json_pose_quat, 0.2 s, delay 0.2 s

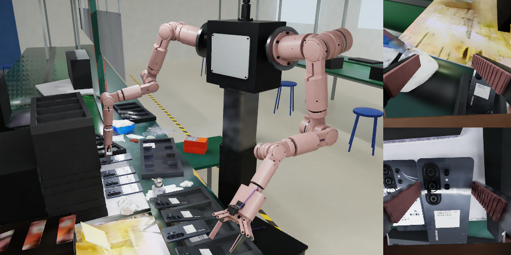R 432 -546 56, 9 -4 -100, -35 -94 0, 79. L 570 447 192, 74 1 -68, -1 -100 -2, 81. Base. Camera 1148 1004 849, -61 -72 -34, -76 65 0
{"right": {"position": [0.432, -0.546, 0.056], "rotation": [0.010, 0.983, -0.177, 0.047], "gripper": 0.079}, "left": {"position": [0.570, 0.447, 0.192], "rotation": [0.009, -0.915, 0.008, -0.403], "gripper": 0.081}, "base": [0.000, 0.000, 0.000]}

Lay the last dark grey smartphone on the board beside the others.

{"right": {"position": [0.431, -0.549, 0.023], "rotation": [0.010, 0.983, -0.178, 0.046], "gripper": 0.065}, "left": {"rotation": [0.009, -0.915, 0.007, -0.403]}}
